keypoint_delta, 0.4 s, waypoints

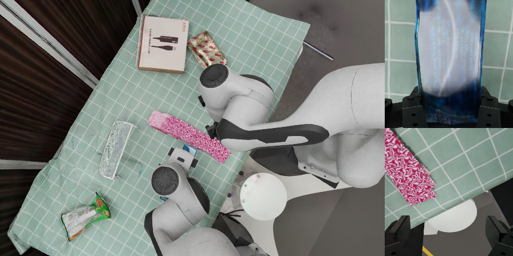R 121 978 128, 22 94 -27, 87 -7 49, 74. L -52 1064 -17, 5 100 2, 90 -3 -44, 41. Camera 1126, 0 99 14, 100 0 0

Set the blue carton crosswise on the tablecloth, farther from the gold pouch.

R470546472535487473507496512 L493522447480502489494498495
